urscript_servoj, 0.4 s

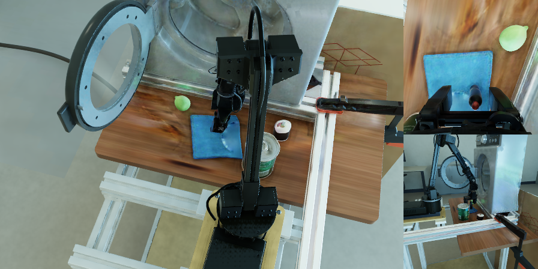R joints 19 15 41 14 36 81, 228 107 49, -6 12 -99, 96 28 -2, 49. Camera -293 1 861, 50 13 -86, 27 -96 1
servoj([0.3282, 0.2629, 0.7183, 0.2479, 0.6247, 1.4100])
rq_move(4)

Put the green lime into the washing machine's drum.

servoj([0.4308, 0.0725, 0.7085, 0.0756, 0.7750, 1.4850])
rq_move(2)
